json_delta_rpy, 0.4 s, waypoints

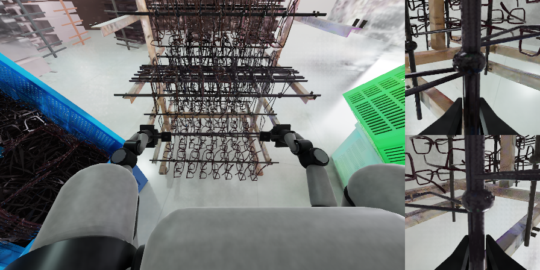R 562 -285 476, 78 14 -61, 61 0 79, 13. L 561 285 472, 77 -15 -62, -62 -1 -78, 13. Base. Camera 66 60 974, 70 0 -72, 0 -100 0

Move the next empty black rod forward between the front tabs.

{"right": {"position": {"x": -2.0, "y": -0.1, "z": -5.9}, "rotation": {"roll": 0.4, "pitch": 0.8, "yaw": -0.3}, "grip": 0.08}, "left": {"position": {"x": -1.7, "y": 0.9, "z": -4.6}, "rotation": {"roll": 0.4, "pitch": -0.8, "yaw": -0.3}, "grip": 0.09}, "base": {"forward": 0.7, "left": 0.3, "turn_left": 0.0}}
